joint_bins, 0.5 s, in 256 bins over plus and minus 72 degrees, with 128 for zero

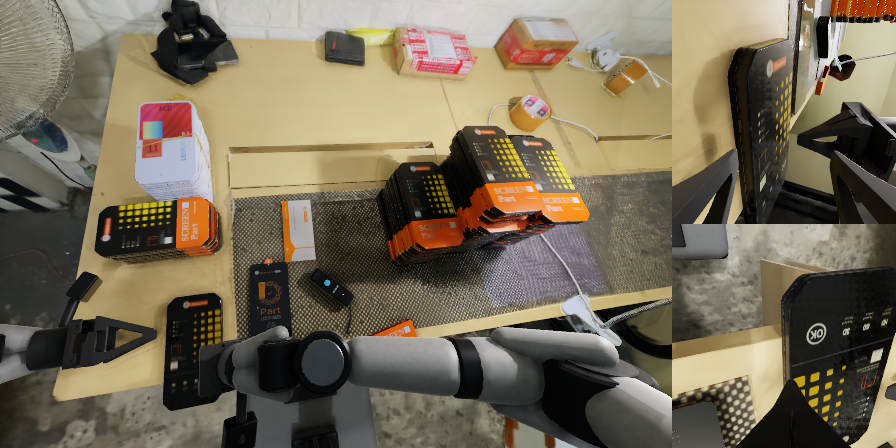R joints -24 22 -79 -107 -71 -12 -58, 225 164 32, 0 42 -91, -2 91 42, 0. L joints 4 66 -10 -88 51 60 -81, 284 287 43, 2 -94 -34, 1 -34 94, 59. Camera 264 40 583, 34 -17 -93, -12 -98 14

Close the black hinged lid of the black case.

139 113 118 130 118 140 107 0 128 128 128 128 128 128 128 170
